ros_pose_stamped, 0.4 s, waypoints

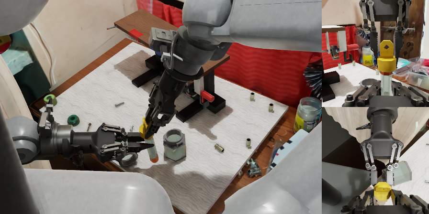R 367 -44 169, -11 47 -88, 97 23 -1, 30. L 367 -42 127, 19 -96 -19, -98 -20 0, 20. Camera -123 -199 736, 69 16 -70, 12 -99 -12
right_pose: {position: {x: 0.3675, y: -0.0439, z: 0.1690}, orientation: {x: -0.603, y: -0.758, z: -0.153, w: 0.197}}
right_gripper: {position: 0.0304}
left_pose: {position: {x: 0.3673, y: -0.0421, z: 0.1273}, orientation: {x: 0.598, y: -0.488, z: 0.491, w: 0.403}}
left_gripper: {position: 0.0199}

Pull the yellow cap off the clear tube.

right_pose: {position: {x: 0.3677, y: -0.0434, z: 0.1818}, orientation: {x: -0.604, y: -0.757, z: -0.153, w: 0.197}}
right_gripper: {position: 0.0185}
left_pose: {position: {x: 0.3678, y: -0.0421, z: 0.1279}, orientation: {x: 0.601, y: -0.486, z: 0.490, w: 0.402}}
left_gripper: {position: 0.0070}
